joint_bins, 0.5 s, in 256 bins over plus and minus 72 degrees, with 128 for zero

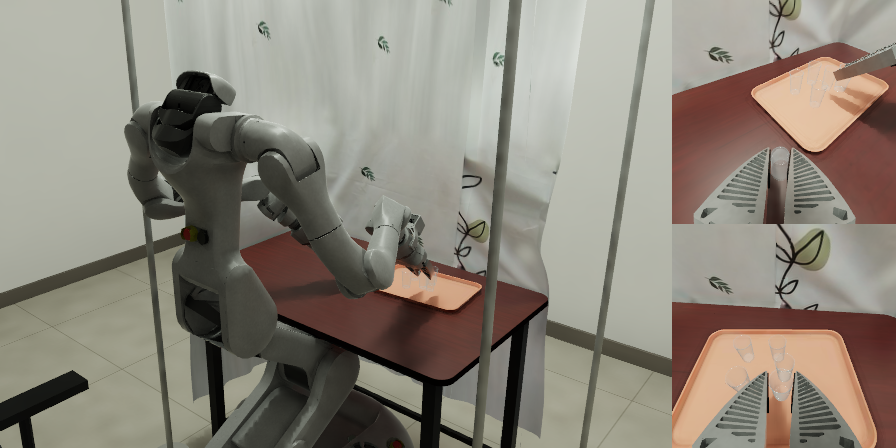R joints -73 -27 -21 -109 60 -56 -42, 626 -162 71, 70 6 -71, 9 -100 0, 32. L joints 71 39 35 -113 -47 53 10, 560 44 46, 58 -40 -71, -57 -82 0, 25. Camera -930 -1144 890, 72 61 -34, 65 -76 0

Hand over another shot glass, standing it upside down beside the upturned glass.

130 131 133 123 135 119 120 66 128 128 128 128 128 128 128 50
